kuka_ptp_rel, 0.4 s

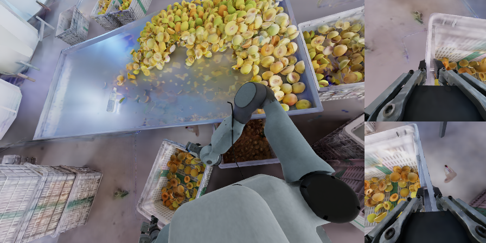R joints -162 -85 84 105 117 7 49, 365 177 246, 42 44 -79, 64 -76 -8, 18. L joints -15 47 117 -118 -95 -20 -19, 53 606 250, 44 49 -75, 79 -60 6, 16. Camera 129 -65 1234, 41 21 -89, -34 -87 -36

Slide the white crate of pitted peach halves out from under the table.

R: PTP_REL {A1 -0.08, A2 0.29, A3 -2.85, A4 -0.21, A5 -0.74, A6 2.45, A7 -1.23}
R: GRIP(0.0)
L: PTP_REL {A1 -1.38, A2 -0.17, A3 2.05, A4 2.40, A5 0.23, A6 -0.65, A7 1.57}
L: GRIP(0.0)
